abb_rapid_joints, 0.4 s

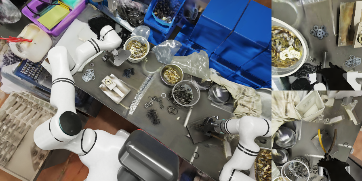R joints 43 103 -79 -85 -135 -120 276, 323 -209 90, -5 16 -99, -95 -31 0, 14. L joints -43 -76 118 59 123 82 -94, 388 430 41, 6 25 -97, -98 22 0, 41. Camera 102 46 933, 22 15 -96, 55 -83 0
T_ROB_R: MoveAbsJ [43.4,102.6,-79.3,-84.6,-134.9,-120.3,276.4], vmax, fine, tool0;
T_ROB_R: g_MoveTo 13.9;
T_ROB_L: MoveAbsJ [-42.7,-76.2,118.2,58.7,123.0,82.5,-94.2], vmax, fine, tool0;
T_ROB_L: g_MoveTo 41.3;

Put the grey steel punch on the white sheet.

T_ROB_R: MoveAbsJ [38.0,113.4,-93.0,-113.3,-131.7,-127.4,312.7], vmax, fine, tool0;
T_ROB_R: g_MoveTo 0.0;
T_ROB_L: MoveAbsJ [-42.2,-78.4,119.2,58.7,124.4,81.0,-95.8], vmax, fine, tool0;
T_ROB_L: g_MoveTo 41.7;
